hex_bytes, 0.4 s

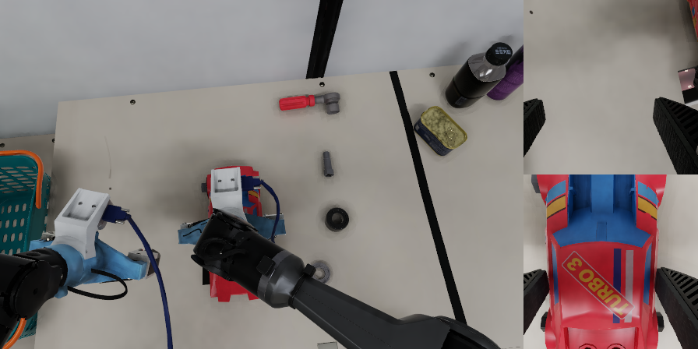R -54 656 131, -3 96 27, 100 1 10, 95. L -245 611 84, 6 96 28, 98 0 -21, 95. Camera 723, -1 94 33, 100 1 0

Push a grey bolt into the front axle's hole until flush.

7EE8058267EC7F17F16FA800800800800800800000
